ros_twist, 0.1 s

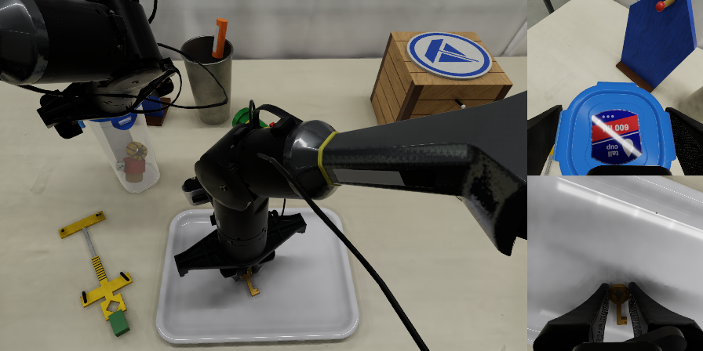R 236 31 16, 1 1 -100, 37 -93 -1, 19. L 410 219 155, 53 42 -74, 63 -78 1, 99. Camera 20 10 484, 63 -1 -78, 1 -100 2

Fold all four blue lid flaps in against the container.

right_twist: {linear: {x: 0.000, y: 0.000, z: 0.000}, angular: {x: 0.00, y: 0.00, z: 0.00}}
right_gripper: {position: 0.011}
left_twist: {linear: {x: -0.003, y: 0.001, z: -0.004}, angular: {x: 0.01, y: 0.02, z: -0.08}}
left_gripper: {position: 0.076}
